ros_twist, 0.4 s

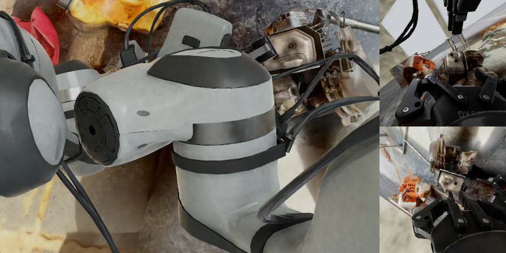R 471 126 239, 57 -28 -77, -22 85 -48, 20. L 512 169 157, 24 -97 0, -81 -20 -55, 88. Camera 153 19 855, 31 29 -90, 8 -96 -28

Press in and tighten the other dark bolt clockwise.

right_twist: {linear: {x: -0.001, y: 0.001, z: -0.001}, angular: {x: 0.00, y: 0.00, z: 0.00}}
right_gripper: {position: 0.020}
left_twist: {linear: {x: -0.001, y: 0.000, z: 0.001}, angular: {x: 0.00, y: 0.00, z: 0.00}}
left_gripper: {position: 0.088}
